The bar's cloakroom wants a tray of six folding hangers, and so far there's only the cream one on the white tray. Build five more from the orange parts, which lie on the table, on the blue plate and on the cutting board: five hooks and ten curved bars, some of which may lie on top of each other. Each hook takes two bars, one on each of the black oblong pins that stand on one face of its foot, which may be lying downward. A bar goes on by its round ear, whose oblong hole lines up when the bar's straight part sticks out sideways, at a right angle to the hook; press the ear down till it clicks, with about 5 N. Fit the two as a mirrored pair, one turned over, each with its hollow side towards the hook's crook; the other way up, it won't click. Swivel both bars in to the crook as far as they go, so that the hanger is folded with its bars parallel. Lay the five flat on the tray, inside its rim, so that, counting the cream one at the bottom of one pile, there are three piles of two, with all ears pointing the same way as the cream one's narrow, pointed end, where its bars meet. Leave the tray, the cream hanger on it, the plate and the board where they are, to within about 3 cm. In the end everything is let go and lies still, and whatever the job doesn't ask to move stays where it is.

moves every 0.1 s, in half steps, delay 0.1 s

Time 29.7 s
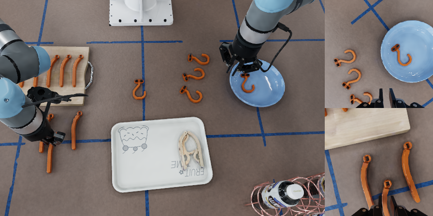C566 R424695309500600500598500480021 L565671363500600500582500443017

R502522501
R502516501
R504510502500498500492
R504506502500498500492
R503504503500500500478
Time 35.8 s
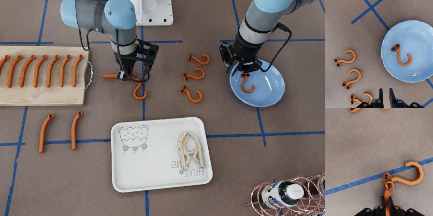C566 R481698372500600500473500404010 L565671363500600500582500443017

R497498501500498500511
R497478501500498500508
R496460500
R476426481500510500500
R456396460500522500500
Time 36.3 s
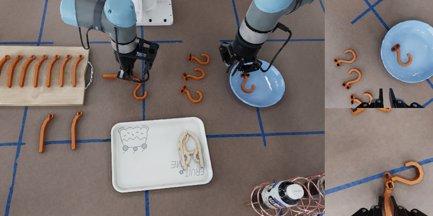C566 R481696373500600500473500404021 L565671363500600500582500443017

R415410418500542500500
R382434384500562500500
R354464359500574500500
R337484341500584500500
R330494334500588500500
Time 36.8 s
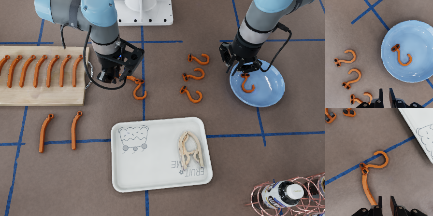C566 R468686360500600500452500412021 L565671363500600500582500443017

R325500329500590500500
R321504328500592500500
R321504328500592500500
R321506328500592500500
R321506328500592500500
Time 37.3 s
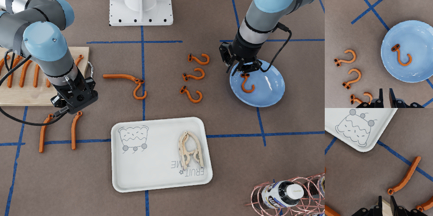C566 R443686335500600500418500443021 L565671363500600500582500443017

R335520342500584500500
R349536355500578500500
R388550395500556500500
R425562431500538500500
R458550460500520500500
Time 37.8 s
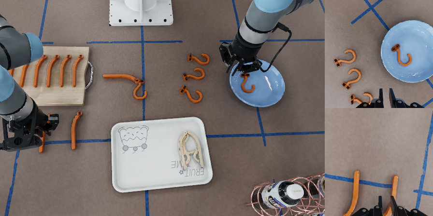C566 R420690313500600500402500481021 L565671363500600500582500443017

R480534481500510500500
R489518489
R496508494
R497502497
hold
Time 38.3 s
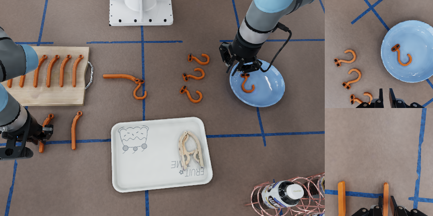C566 R416695309500600500401500488021 L565671363500600500582500443017

hold
hold
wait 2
R501506498 L486488498496490509528
R501514498 L470478498491482520528
R501520498 L432450497485456550528
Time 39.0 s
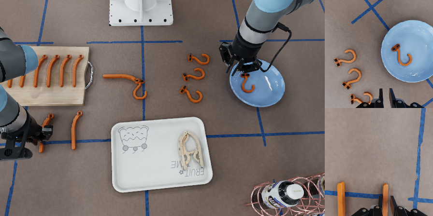C566 R416695309500600500401500488021 L564670363499600500583500444017

R502524501 L396424494478436576528
R502522501 L363398496486418605515
R503516503 L338378496496408627500
R503510503500500500491 L325366501517410642500
R503506503500500500491 L322360504537418653500
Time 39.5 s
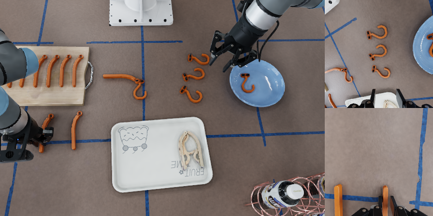C566 R416697308500600500401500488021 L548659361463591484590532472045

R503504503500500500479 L319354505560432660500
R503504503500500500479 L315350506578446668500
R501504503502500501484 L316348508596468667500
R501504503502500501488 L320348510607486666500
R499484502502500501490 L345366512602500644500
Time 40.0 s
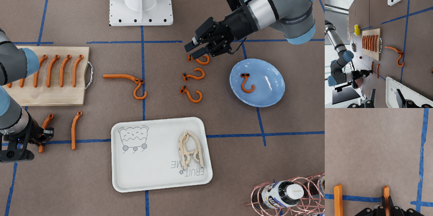C566 R416698308500600500401500488009 L524642360417551479551586510045

R498468504500500500490 L371384512590512621500
R512422512501500492490 L409414513568516590500
R523378517500502485490 L445444511545514556500
R562358538503506462490 L470470509526510531500
R598350561506508441490 L484488506513506514500
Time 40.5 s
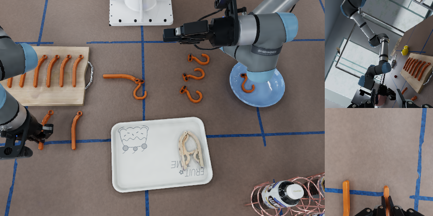C566 R418691310503600500401503488009 L507627361400505492501589545045

R629352579508512425490 L491496505506502507500
R649354594509512413490 L494500504
R658356603512512407490 L497500503
R663358607513512403490
R663358611516512402490
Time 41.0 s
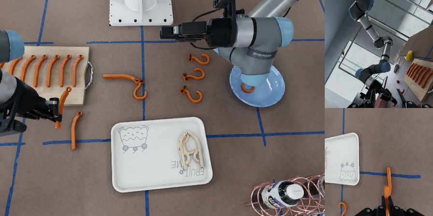C566 R438669320540592502409540495009 L505625362400500494497587549045

R664362614518510401490
R662364615518508401490
R664362614519508399490
R664360614521506400490
R663360613521504400490
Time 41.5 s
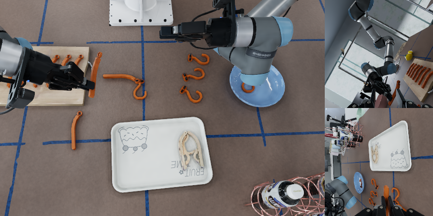C566 R464649337580560504440580504009 L505625362400500494497587549045

R658362609522504403490
R651366604521502405490
R624388586519502421490
R597410568514502436490
R564440545509500458490
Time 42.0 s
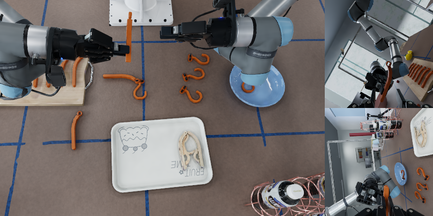C566 R487630352599515506485598514009 L505626362400500494497587548045

R537464527507500475490
R518480514504500486490
R508490506502500494490
R504494502
hold
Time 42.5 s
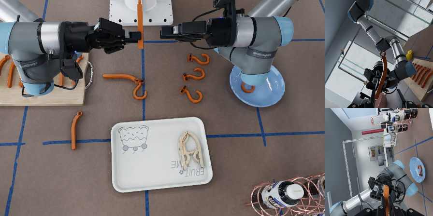C566 R493624357600500506499598518009 L505626362400500494497587549045

hold
hold
hold
L493494510500502500480
L485490520503502499480
L467476547503504499480
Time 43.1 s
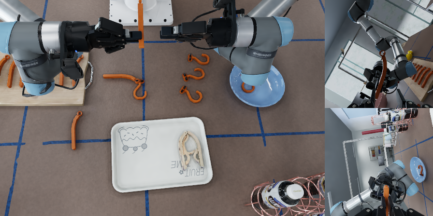C566 R494624357600500506499598518009 L505625362400500494497587548045

L448464571503506497490
L436468568503506497493
L429472559
L438482539
L446490525
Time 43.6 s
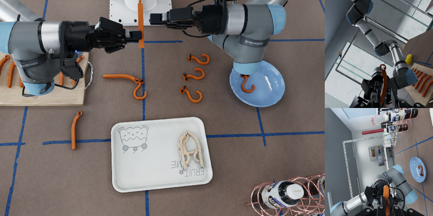C566 R494624357600500506499598518009 L498621370400501496499587550025

L461494514
L475498509
L484500506
L491500505
L494502504
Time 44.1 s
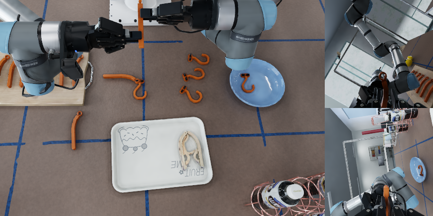C566 R493624356600500506499598518009 L492620372400502497500587550025

L497502503
L499502502500500500489
L500500500500500500489
L502500501500500500476
L503500499500500500476
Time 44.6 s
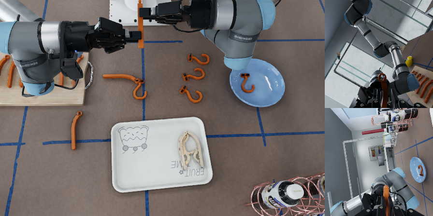C566 R493624356600500506499598518009 L492620372400501497500587550021

L503500499500500500484
L502500501500500500486
L502502501500500500490
L502502501500500500490
L502502501500500500490
hold
R500498500500500500514
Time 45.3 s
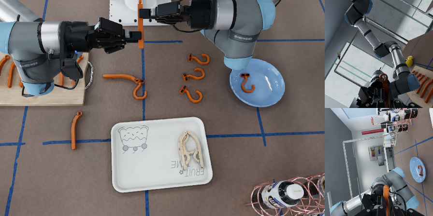C566 R493624356600500506499598518009 L492620372400501496499587550011

R500500500500500500514
R500500500500500500514
R500500500500500500514
R483500499500500500511
R468500499
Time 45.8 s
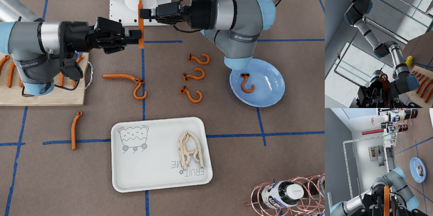C566 R493624356600500506499598518023 L492620372400501496499587550010

R425516503484498506500 L515498500
R389532505470496513500 L532498501
R388578517433488530500 L573518497516496483490
R399616528400484544500 L612534493531492468490
R416650538375472558500 L643570485559484438490
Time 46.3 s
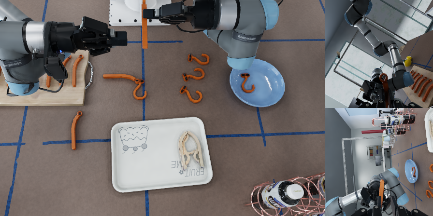C566 R483628357600507507493600505023 L496621372400503496501586552010

R428670545360462564500 L663600481582476415490
R435682550353448568500 L675620477597462400490
R439690556352434571500 L683632474604450390490
R438700558351418573500 L689638475602434385490
R435710561351402578500 L693640476599424381490
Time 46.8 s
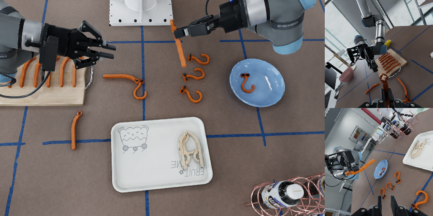C566 R473650362591540507471577444023 L518637369412547493522553582010

R432716562357390580500 L697640478586410380490
R431720564361382582500 L703642478576400378490
R438700554384394572500 L703640478564392377490
R445680548407408560500 L707640480554386375490
R456642538432428547500 L683618485541400389490
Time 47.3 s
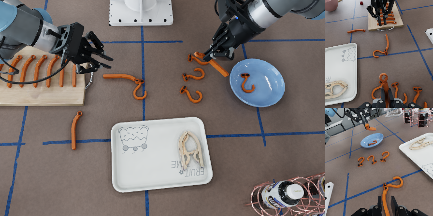C566 R467673368572569506483526405023 L543656365454588494500507600010

R466600529455448533500 L653596494531416407490
R480558517474470519500 L609564499520442433490
R489530511487484510500 L567534501511464459490
R495514507494492504500 L534516502505482478490
R498506504 L517506501502490490490
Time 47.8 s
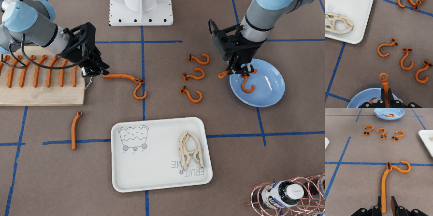C566 R462688372558582504507500400023 L564670363498600500462499593010

R498502504 L507502499502496496490
hold
hold
hold
hold
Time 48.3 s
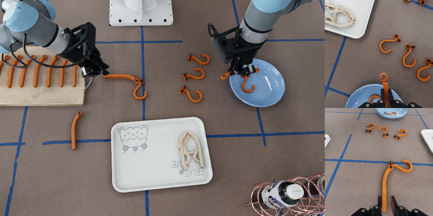C566 R462688372557582504508499400023 L565671364500600501460500592010

hold
R506512501 L484502502
R509526499 L468506504
R509542499 L425518513
R509554499 L385528520
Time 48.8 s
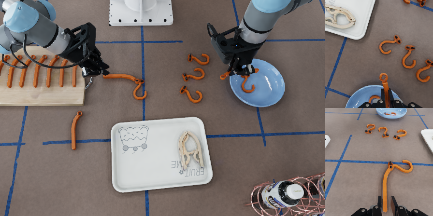C566 R462689372558582504508500400023 L563671363500600500460499592010

R506550501 L344538529
R504546500 L316544532
R503532499 L297548537
R503522499 L287550539
R500512500 L281552539
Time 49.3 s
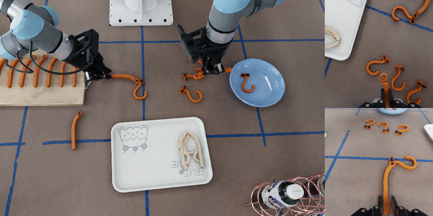C566 R463696372558582504508500400023 L541676367499600500460500592010

R500508500 L278552540
R500504500 L294562538
L309574535
L359576529
L404576522
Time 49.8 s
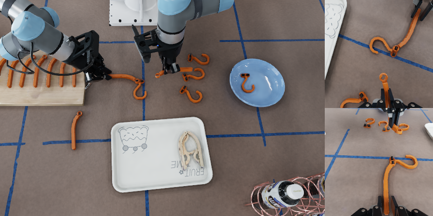C566 R463697372558582504508500400023 L510685371500600500460500592010

L444556515
L469538511
L483522508
L491512507
L495506507
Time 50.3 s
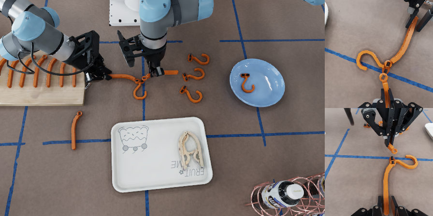C566 R463697372557582504508500400023 L501692373500600500460500592010

L496504505
L498502504
hold
hold
hold
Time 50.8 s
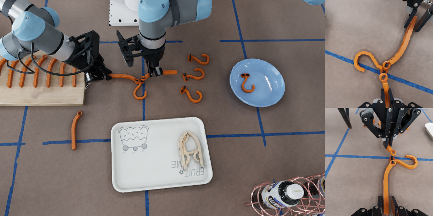C566 R463697372557582504508500400023 L500693374500600500461499592010

hold
L498500499
L493502501
L493506501
L493510501
L496514500
L496514500
L498520499
L498522499
L498522499
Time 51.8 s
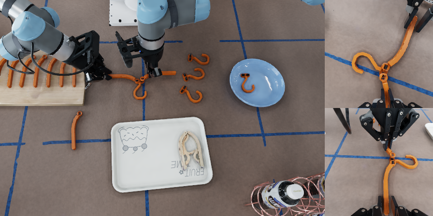C566 R463697372557582504508500400023 L499695374500600500460499592010

L498522499
L500520500
L500518500
L500514500
L502510501
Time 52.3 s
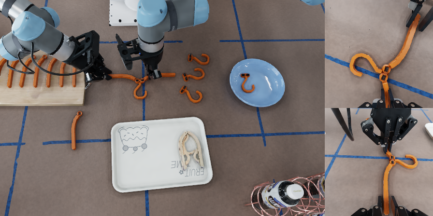C566 R463697372557582504508500400023 L499698374499600500461499592010

L504510502
L506510502
L506510502
L506510502
L506510502
L506510502
L506510502
L506510502
L506510502
L506510502
L506510502
L507506499499516497490
L508504492499530497490
L509498480499570497490
L509494469499604497490
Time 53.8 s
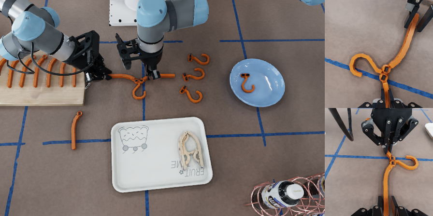C566 R463697372557582504508500400023 L498698373499600500466500594010

L507494457501638498490
L505494448501662498490
L493494445500676500490
L485496444500684500490
L475498446500692500490
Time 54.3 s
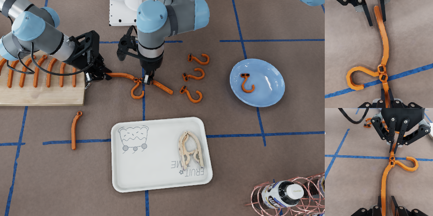C566 R463697372557582504508500400023 L499697368500600500532500595010

L466498448500698500490
L456498451500704500490
L447498451500710500490
L438498456500716500490
L430498459500722500490
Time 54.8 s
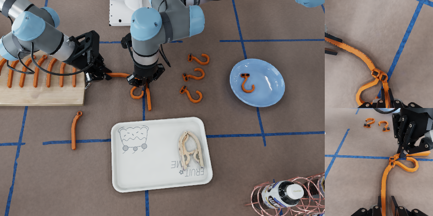C566 R463697372557582504508500400023 L495697362500600500593500537010

L423498471499728502490
L418498482499734502490
L417498495499734502490
L418498508500734500490
L428500517500708500490
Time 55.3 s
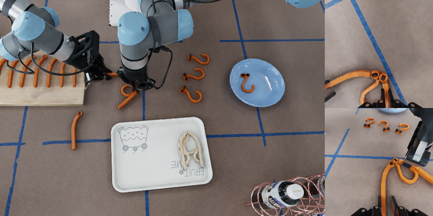C566 R463697372557582504508500400023 L487697359500600500588500452010

L436500523500682500490
L450500520500642500490
L465500515500600500490
L479500508500560500490
L489500504500532500490
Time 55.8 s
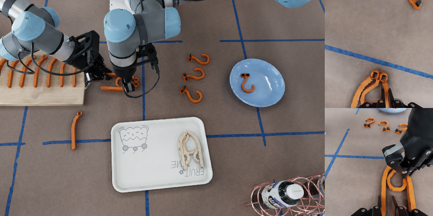C566 R463697373557582504508500400023 L479697361500600500528500404010

L494500504500514500490
L496502505502508501490
L498502506
L498502506
L498502506
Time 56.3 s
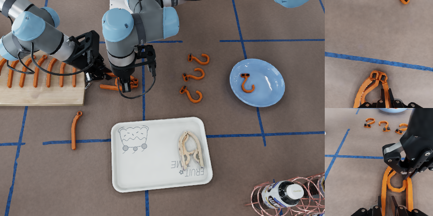C566 R463697373557582505508500400023 L478697360500600500519500402011

L498502506
L498502506
L498500504
L498500504
L498500504
R501498498500502500505 L498500504
R501498498500502500505 L498500504
R501498498500502500505 L498500504
R501498498500502500505 L498500504
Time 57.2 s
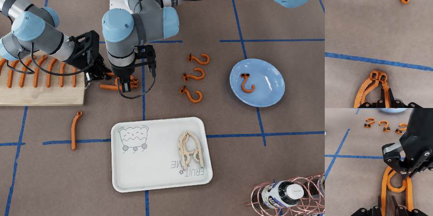C566 R463697373557582505508500400025 L478697361500600500518500402011

R488484497
R475470498
R440430494499498502500 L499484502
R409396489 L499468502
R398402443480462517495 L516430487501486498490
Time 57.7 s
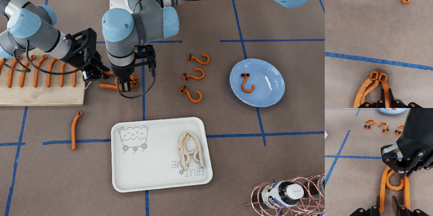C566 R460693372557582504507500400028 L478696361500600500518501402011

R398420404462428532495 L533396473498470499490
R415454368448396545495 L579406434498434499490
R439476383454406541490 L574430438498438499490
R451494366450390546500 L604456414500414500490
R457506356455378550500 L626476395501394498490
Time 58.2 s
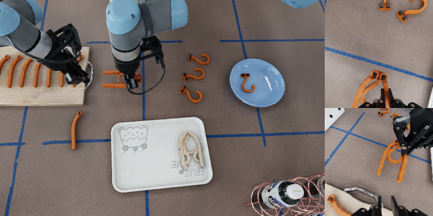C566 R447683359542591505540486409023 L483685357500600500536500407010

R470508378467396542500 L607486413501412498490
R466514361470382550504 L624492399500396500490
R467530360473380552506 L635496388498386499490
R466546355475376553506 L655498373498370499490
R473560390483404540506 L669498359498358499490
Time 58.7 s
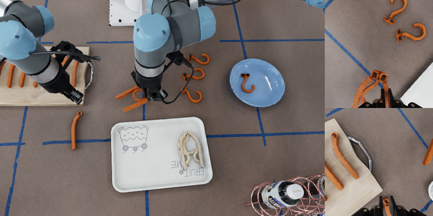C566 R441686339516599503586488450020 L500683343500600501578501437010

R482568425490434528500 L679500352500350500490
R489554459496462515500 L677500356500352500490
R496538479499480508500 L674498359500354500490
R501524494500490504500 L645498384500380500490
R503512499 L616498406500404500490
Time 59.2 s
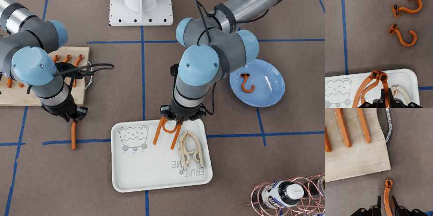C566 R438694327500600500598500482024 L525683322500600500600500507010

R504506502 L580498436500436500490
R504504502 L551500461500462500490
R504502502 L530500476499478497490
L519500486499490497490
L513500490
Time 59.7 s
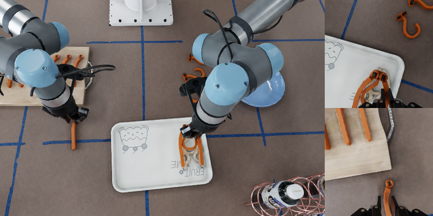C566 R438695327500600500599500484024 L536683313499600501592500539010

L509500493
L507498494
L504498495
hold
hold
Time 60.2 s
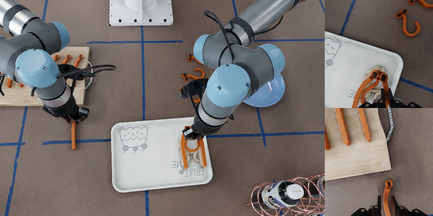C566 R439695327500600500599500484024 L538683312501600500591499540010

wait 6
R498506499 L499516502501498503490
R498514499 L499530502
R498520499 L499548502499496502490
R498526499 L500564504
R500522500 L499562506
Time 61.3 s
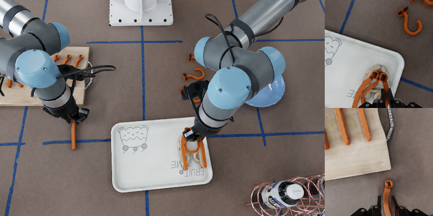C566 R439696327500600500599500484024 L538685312500600500591500541010

R502516501 L500556504
R502510501500500500488 L500546504
R504504502500500500488 L499536502
R502502501500500500475 L499526502
R502500501500500500475 L499516502
